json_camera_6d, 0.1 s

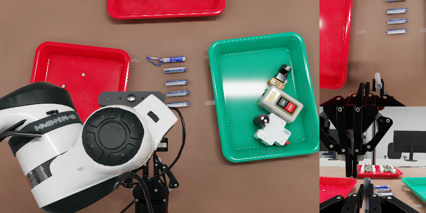R -20 105 741, 0 -99 14, 100 0 -3, 13. L -46 89 707, 2 15 99, 100 -1 -2, 8. Camera 865, -2 -14 -99
{"right": {"position": [-0.020, 0.105, 0.741], "rotation": [-0.025, -0.140, -0.990, 1.000, -0.001, -0.025], "gripper": 0.013}, "left": {"position": [-0.046, 0.089, 0.707], "rotation": [-0.008, -0.989, 0.147, 1.000, -0.011, -0.019], "gripper": 0.008}}

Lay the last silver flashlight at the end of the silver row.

{"right": {"position": [-0.019, 0.104, 0.739], "rotation": [-0.026, -0.140, -0.990, 1.000, -0.008, -0.026], "gripper": 0.000}, "left": {"position": [-0.049, 0.090, 0.704], "rotation": [-0.007, -0.990, 0.143, 1.000, -0.010, -0.017], "gripper": 0.000}}
